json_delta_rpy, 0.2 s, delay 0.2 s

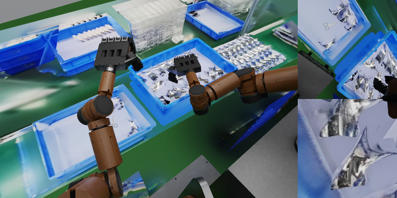R 544 -274 166, -2 5 -100, -38 93 5, 75, tips -93 -68 154, -121 -146 153, -96 -165 152, -37 -90 43, -19 -109 35. L 575 18 418, -1 -47 -88, 99 -10 4, 76, tips -96 68 154, -121 147 154, -97 167 152, -37 91 42, -18 109 35. Camera -5 353 986, 50 -36 -79, -59 -81 0

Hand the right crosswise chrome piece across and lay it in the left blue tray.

{"right": {"position": {"x": -0.5, "y": 0.6, "z": -1.9}, "grip": 0.44, "index": {"index_x": 6.6, "index_y": 7.6, "index_z": 0.9}, "middle": {"middle_x": 6.5, "middle_y": 8.1, "middle_z": 0.6}}}
